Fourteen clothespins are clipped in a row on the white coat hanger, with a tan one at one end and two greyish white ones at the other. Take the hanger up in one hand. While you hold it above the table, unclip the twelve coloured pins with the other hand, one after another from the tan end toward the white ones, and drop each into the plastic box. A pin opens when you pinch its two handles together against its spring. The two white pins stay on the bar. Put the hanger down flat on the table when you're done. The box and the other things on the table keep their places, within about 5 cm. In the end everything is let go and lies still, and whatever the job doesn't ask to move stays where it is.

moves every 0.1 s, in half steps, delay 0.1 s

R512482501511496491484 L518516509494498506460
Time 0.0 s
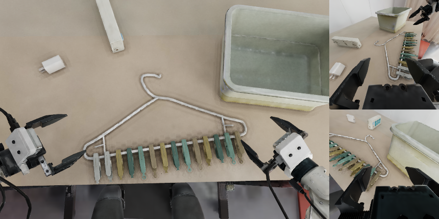C576 R559650277452552571574481565080e574635200 L462642274578537550552505415081e428635208

R522466500521494480484 L534530521489494509460
R539442502536492468490 L555548530484494516472
R545426504544488460500 L563558532479492520491
R550418505549486456500 L565564532478492522500
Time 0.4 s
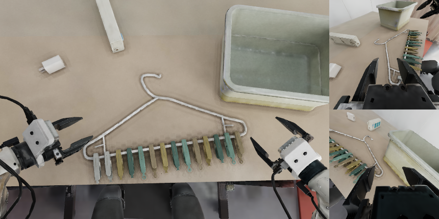C576 R562644277454547575568464564065e574634199 L468647278574544550555503416041e428636212

R551416503547486455500 L563568528476492522500
R552416501549488456500 L553560521478494519500
R552414501550488454500 L543552515480496515500
R549420502548488457500 L523534506488498511500
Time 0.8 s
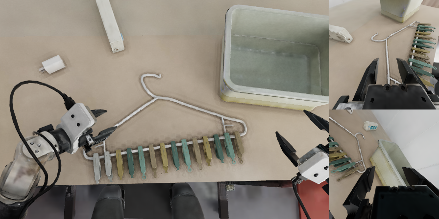C576 R572629278459534584547428552065e576632201 L480657284567558547558499419040e431638224

R548424501545488458500 L507518500494498506500
R539440500535490466500 L500506500
R532452500528492473500
R517472499514496486500 L501496503
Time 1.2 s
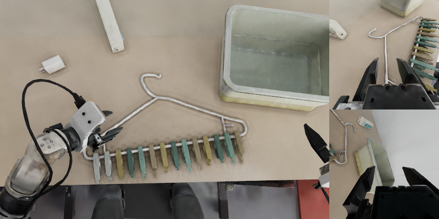C576 R578620279459524588528412538065e577631205 L481659284565561545559498419040e433639227

R508486498507500493500 L501498503
R503494499
R501494498
R500494500 L502496501
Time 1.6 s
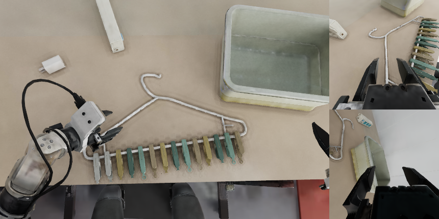C576 R580618279459523588523409534065e578630207 L480659284564561546559498419040e433639227

R500494500
R500496500
R500496500
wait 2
L507520504
L511542509
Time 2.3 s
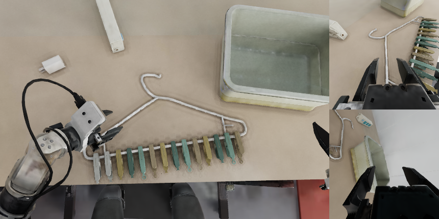C576 R580617279460522589523409534065e578630207 L481659285565561546559498419040e433639227

L513560513
L509566511
L507556507499498502487
L505546503499498502487
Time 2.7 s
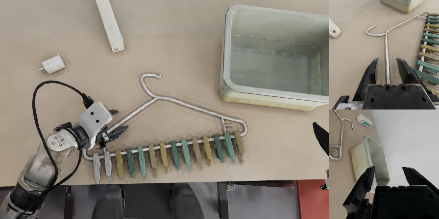C576 R580617279459522589523409533065e578629207 L483667287565560546559498419038e435642226

L502526501501500503465
L498514499501500503471
L498508496499500502485
L497506498499500502495
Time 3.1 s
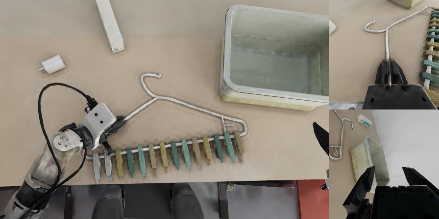C576 R580617279459522589523409533065e578629207 L484671287565560547559499419006e436643226

L497506498499500502495
L497506498499500502495
L497482498
L496456495
L493420493
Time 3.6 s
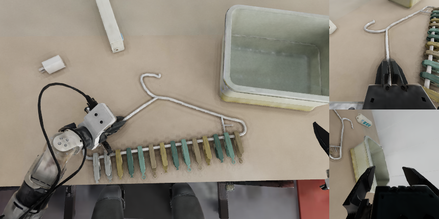C576 R580617279459522589523409533065e578629207 L483671287564562546559499420006e436642226

L496392492
L496394488
L496408485
L498444489
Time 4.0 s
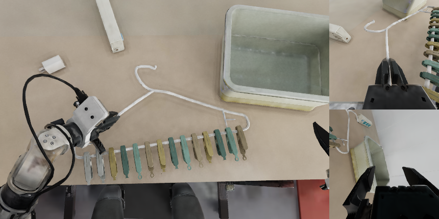C576 R580617279459522589523409533065e578629207 L481655287563562548560501420006e434639231

L499474494
L501492496
L503492499
L503492499
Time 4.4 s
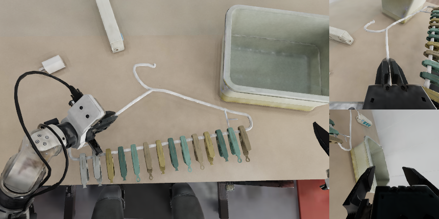C576 R580617279459522589523409533065e578629207 L481650285563562547560500420006e434637233

L503494499
L502494501
L502494501
L502496501
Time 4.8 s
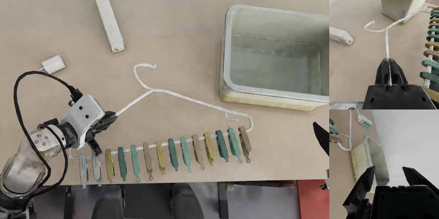C576 R580617279459522589523409533065e578629207 L481650285563562547560499420006e434637233

hold
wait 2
L501466510504498491495
L503434521508496481495
R482500524510496492500 L500410546509490475495
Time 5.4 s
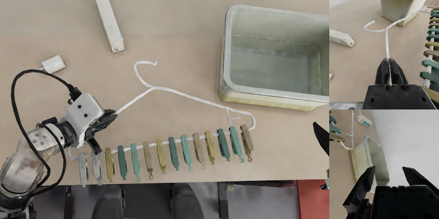C576 R580617279459522589523409533065e578630208 L481646287565558549560500420006e434636235

R464498546518494483500 L498410561507486476495
R443508575526490472500 L495432586502480482495
R433516590531490465500 L494454602497476491495
R427518595533488462500 L494478614493474500495e522446558
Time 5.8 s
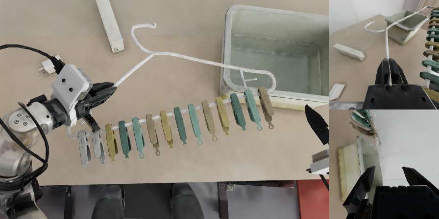C576 R574614288458512590513403519065e577631215 L482629298569546556565497424006e438631245

R428524594531490461500 L493490618494474506495e525442553
R440526575522492467500 L496500596494480506495
R450526560516494472500 L501502578495484504495
R471522533507496483500 L495504547497488505495
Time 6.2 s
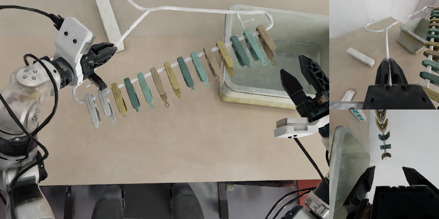C576 R563615303454502589493400498065e572633228 L482625316560547564574496433006e442623254

R482516517501496491500 L496504524498494503495
R491510503 L497502508
R491504503 L501496503
R491502503 L501494503
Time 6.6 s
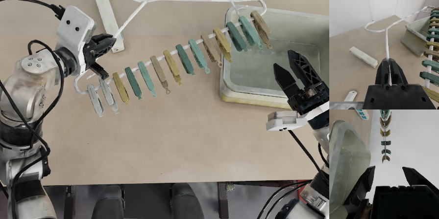C576 R561617305453503588488401497065e571633231 L481627321557549566577496436006e444621256

R491502503 L501494503
R492500502 L501494503
R494500501
hold
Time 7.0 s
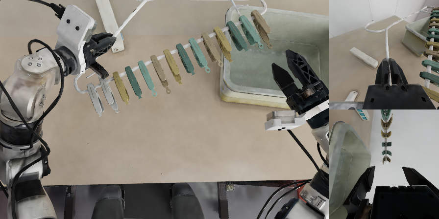C576 R560617305453503588487401497065e571633231 L481626321557549566577497436006e444620256

hold
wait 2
R493504517
R488508535
R480510554
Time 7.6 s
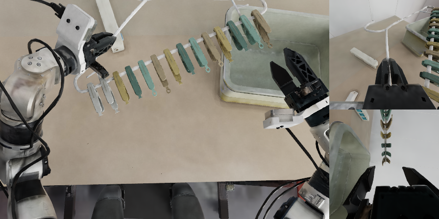C576 R559617307452502588487401496065e570632233 L481626321557549566577497436006e444620256

R477514564
R479514556496500499483
R487518544494502498483
R494516523496502499460
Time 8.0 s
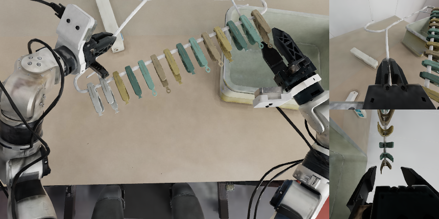C576 R555617317452502588487401495054e568629240 L481626321557549566577497436006e444620256

R499510509497502501460
R499502502500500500472
R500500500500500500488
R500502500500500500494
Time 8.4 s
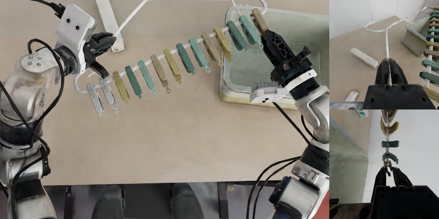C576 R554618319453504588486401497013e567628241 L481626321557549566577497436006e444620256

hold
hold
hold
R508502481500500500504
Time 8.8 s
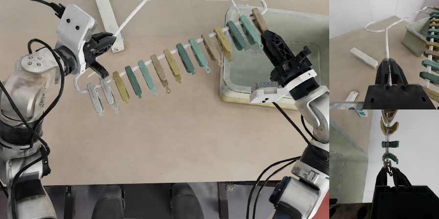C576 R554618319453503588487401497012e567628240 L481626321557549566577497436006e444620256

R517500461
R524488439
R527474431
R517472453506498502533
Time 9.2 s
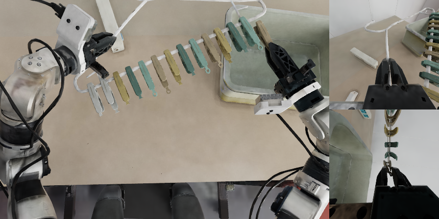C576 R558620311453506588486401499012e569631236 L481626321557549566577497436006e444620256

R506476477506498502533
R502486494503500499521
R502492497
R504496498
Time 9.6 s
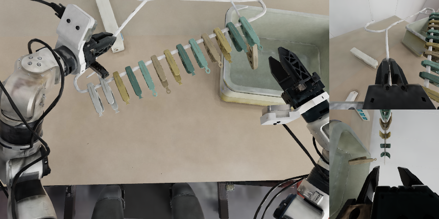C576 R558618308452504588486401497044e570632233 L481626321557549566577497436006e444620256

R505496496
R504498498
R503498499502500501520 L523492508
R503500499500500500520 L547484520
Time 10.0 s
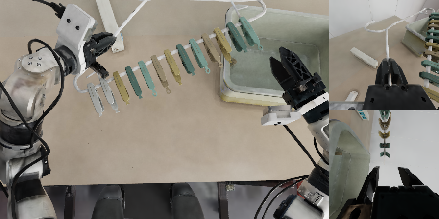C576 R558617308453504588486401497048e570632233 L482626321557549566577497436006e445620257

R502500501500500500512 L540492515
L514508507
L497512501
L500508500
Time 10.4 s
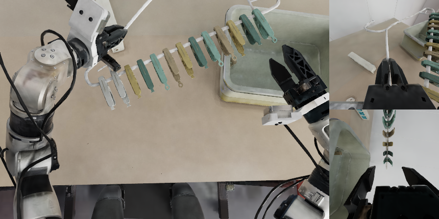C576 R559617308453503588487401497063e570632233 L487623323557548566577497436006e449618259

L503506499
L503506499
L503504499
L501504498
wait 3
R494506516
R490512529
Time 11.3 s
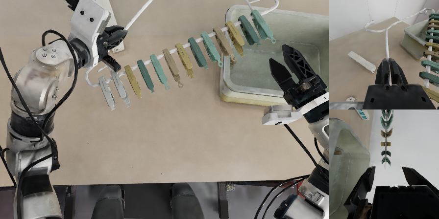C576 R559617309453503588486401496063e570631234 L487624323557549566577497436006e449618259

R482514548
R477516557
R479514549496500499485
R486516536496500499485
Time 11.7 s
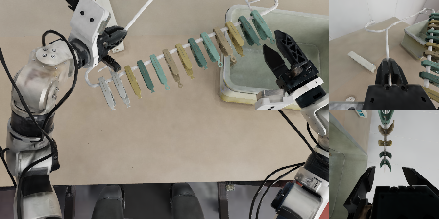C576 R555617316452502588486401495061e568629239 L487624323557549566577497436006e449618259

R492512519497500501460
R493508510497500501460
R496504502499500502471
R496500502499500502488
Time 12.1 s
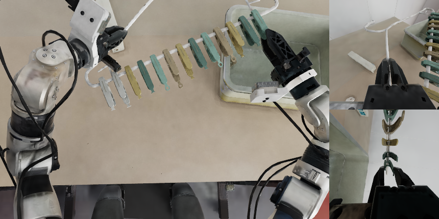C576 R554619319453504588486401497018e567627241 L487624323557549566577497436006e449618259

R496500502500500500494
hold
hold
hold
